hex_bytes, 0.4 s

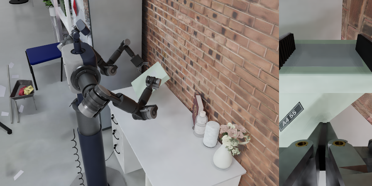R 138 1217 1846, 23 68 69, 97 -12 -21, 0. L 73 1222 2110, 64 73 -25, 77 -61 20, 75. Camera 1366, 0 56 83, 100 0 0

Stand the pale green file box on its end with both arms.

A49ADF867544A0B540FE788BBA1848348824A03008
